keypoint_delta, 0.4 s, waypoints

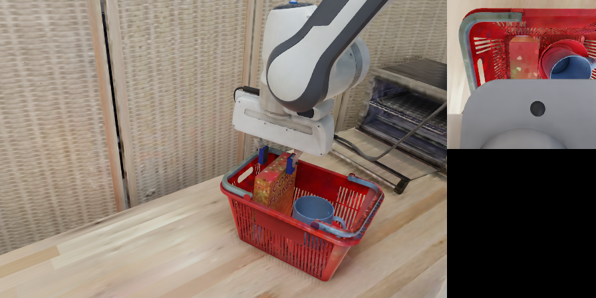R 117 395 651, 1 100 1, 82 0 -58, 51. Camera 570, 1 49 87, 100 -2 0

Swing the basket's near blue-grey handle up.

R542466491503502471495494477
